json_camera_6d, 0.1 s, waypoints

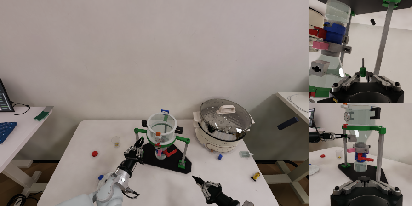R 180 342 671, -61 -28 74, 77 -41 48, 0. L -66 191 758, 35 -59 73, -92 -5 40, 14. Camera 833, -1 -76 -65
{"right": {"position": [0.180, 0.342, 0.671], "rotation": [-0.174, -0.869, -0.464, 0.774, -0.412, 0.481], "gripper": 0.000}, "left": {"position": [-0.066, 0.191, 0.758], "rotation": [0.200, 0.804, 0.560, -0.917, -0.048, 0.396], "gripper": 0.014}}

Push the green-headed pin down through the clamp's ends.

{"right": {"position": [0.180, 0.342, 0.671], "rotation": [-0.173, -0.869, -0.464, 0.775, -0.411, 0.481], "gripper": 0.000}, "left": {"position": [-0.051, 0.183, 0.759], "rotation": [0.174, 0.773, 0.610, -0.907, -0.115, 0.404], "gripper": 0.000}}
